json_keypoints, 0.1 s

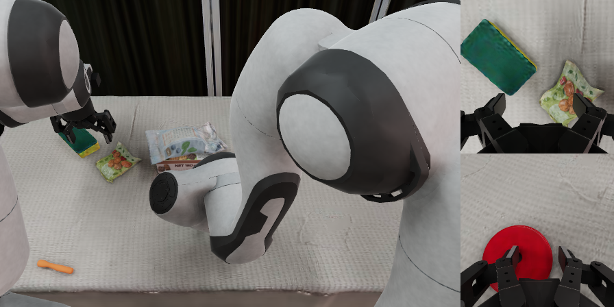R 347 -49 24, 32 -45 -84, -87 -50 -6, 52. L 546 355 74, 3 -1 -100, 2 -100 1, 85. Camera -112 -25 837, 63 2 -77, 3 -100 0
{"right": {"points": [308.7, 4.7, 124.6, 378.0, -31.0, 26.5, 315.5, -66.9, 22.0]}, "left": {"points": [542.3, 356.0, 194.3, 546.7, 302.2, 75.0, 544.6, 407.0, 73.8]}}

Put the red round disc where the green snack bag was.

{"right": {"points": [308.5, 4.6, 124.5, 377.9, -30.9, 26.5, 315.7, -66.8, 21.8]}, "left": {"points": [554.9, 366.4, 195.4, 568.9, 315.7, 75.4, 541.5, 417.0, 75.4]}}
